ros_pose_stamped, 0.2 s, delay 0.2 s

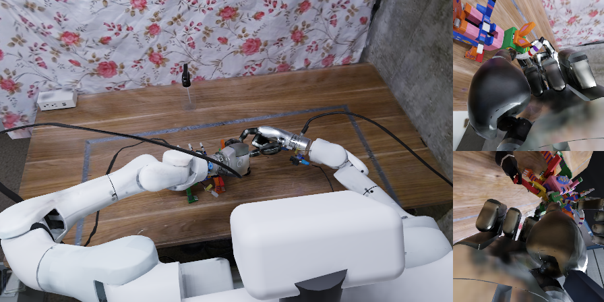R 540 -42 144, -18 92 -34, -98 -20 -1, 20, tips 3 -156 237, 3 -186 238, 9 -149 145, 31 -152 139, 49 -153 126. L 489 10 167, 72 6 -69, 17 -98 9, 5, tips -28 163 220, -28 178 218, -17 158 128, 3 162 122, 21 171 111. Camera -174 120 1060, 61 -9 -78, -15 -99 0
right_pose: {position: {x: 0.5405, y: -0.0419, z: 0.1441}, orientation: {x: -0.636, y: 0.517, z: 0.442, w: 0.365}}
right_gripper: {position: 0.0202}
right_thumb: {thumb_x: 0.0026, thumb_y: -0.1565, thumb_z: 0.2369}
right_index: {index_x: 0.0029, index_y: -0.1864, index_z: 0.2385}
right_middle: {middle_x: 0.0091, middle_y: -0.1494, middle_z: 0.1448}
right_ring: {ring_x: 0.0307, ring_y: -0.1523, ring_z: 0.1386}
right_little: {little_x: 0.0494, little_y: -0.1528, little_z: 0.1261}
left_pose: {position: {x: 0.4887, y: 0.0105, z: 0.1666}, orientation: {x: 0.913, y: 0.098, z: 0.396, w: 0.008}}
left_gripper: {position: 0.0048}
left_thumb: {thumb_x: -0.0278, thumb_y: 0.1634, thumb_z: 0.2202}
left_index: {index_x: -0.0279, index_y: 0.1778, index_z: 0.2182}
left_middle: {middle_x: -0.0170, middle_y: 0.1585, middle_z: 0.1277}
left_ring: {ring_x: 0.0032, ring_y: 0.1622, ring_z: 0.1219}
left_little: {little_x: 0.0206, little_y: 0.1711, little_z: 0.1109}

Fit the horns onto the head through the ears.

right_pose: {position: {x: 0.5405, y: -0.0421, z: 0.1440}, orientation: {x: -0.636, y: 0.517, z: 0.442, w: 0.364}}
right_gripper: {position: 0.0000}
right_index: {index_x: 0.0029, index_y: -0.1862, index_z: 0.2384}
left_pose: {position: {x: 0.4907, y: 0.0120, z: 0.1587}, orientation: {x: 0.881, y: 0.086, z: 0.465, w: 0.001}}
left_gripper: {position: 0.0000}
left_thumb: {thumb_x: -0.0278, thumb_y: 0.1633, thumb_z: 0.2203}
left_ring: {ring_x: 0.0032, ring_y: 0.1621, ring_z: 0.1220}
